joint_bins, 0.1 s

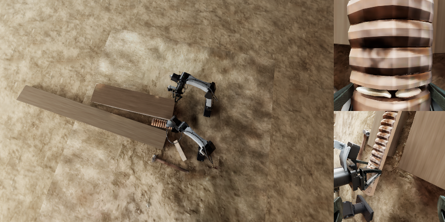R joints -14 109 107 -87 -55 -24, 379 -184 268, 21 80 -57, 27 -60 -75, 98. L joints -32 100 82 -57 -8 -30, 334 53 141, 28 -1 -96, -1 -100 1, 72. Camera 379 164 1339, 4 -20 -98, -98 -21 0

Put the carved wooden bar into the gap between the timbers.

128 128 128 128 128 128 255 127 128 117 141 125 127 82
